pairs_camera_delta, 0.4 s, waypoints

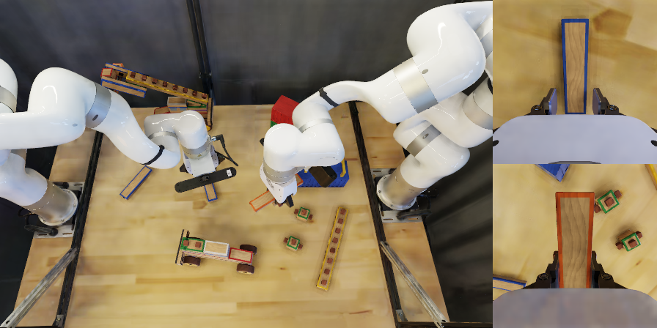R 82 84 885, 3 44 90, 54 75 -38, 31. L -137 27 1053, 2 43 90, -96 27 -11, 47. Camera 988, -2 -44 -90

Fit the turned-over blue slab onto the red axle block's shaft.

R: position x=+0 y=+0 z=+0 rotation rx=+0.0 ry=-0.1 rz=+0.0 grip=-11 | L: position x=-1 y=+7 z=+13 rotation rx=-0.4 ry=-0.5 rz=-0.2 grip=+1
